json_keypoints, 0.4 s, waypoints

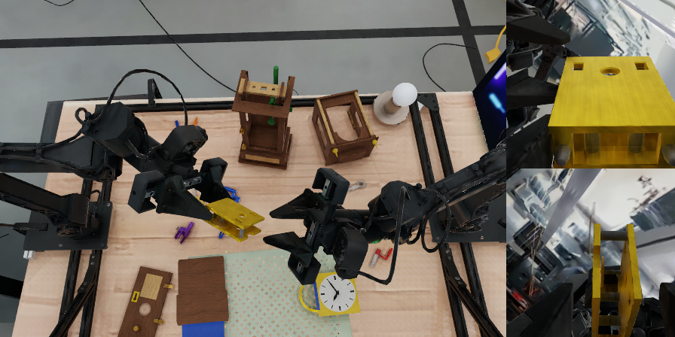R -129 -11 445, -13 87 48, 69 -27 67, 38. L -101 72 455, -64 -75 16, -46 54 71, 52. Camera -287 1 1009, 41 3 -91, -1 -100 -4
{"right": {"points": [-113.0, -115.1, 387.7, -148.8, -3.2, 425.7, -108.8, -18.6, 464.5]}, "left": {"points": [-24.3, 162.2, 435.9, -117.6, 91.2, 479.9, -84.4, 52.5, 429.3]}}

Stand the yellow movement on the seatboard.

{"right": {"points": [-115.2, -81.6, 406.1, -148.9, 30.0, 446.2, -108.5, 14.1, 483.6]}, "left": {"points": [-24.3, 162.2, 436.5, -108.0, 80.1, 466.1, -94.0, 63.7, 444.6]}}
